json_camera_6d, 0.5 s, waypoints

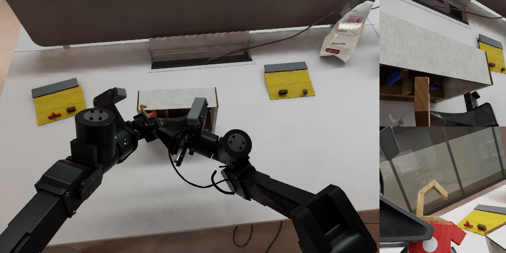R -73 -4 643, -93 -38 0, 25 -60 76, 27. L -94 -11 628, 41 -41 82, 80 -27 -53, 24. Camera 756, 0 -50 -87
{"right": {"position": [-0.073, -0.004, 0.643], "rotation": [0.284, -0.701, -0.654, 0.251, -0.604, 0.756], "gripper": 0.027}, "left": {"position": [-0.094, -0.011, 0.628], "rotation": [-0.438, -0.871, -0.221, 0.802, -0.269, -0.533], "gripper": 0.024}}

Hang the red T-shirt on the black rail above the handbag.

{"right": {"position": [-0.073, -0.004, 0.642], "rotation": [0.285, -0.692, -0.663, 0.258, -0.611, 0.749], "gripper": 0.000}, "left": {"position": [-0.094, -0.014, 0.627], "rotation": [-0.442, -0.868, -0.228, 0.801, -0.268, -0.535], "gripper": 0.000}}
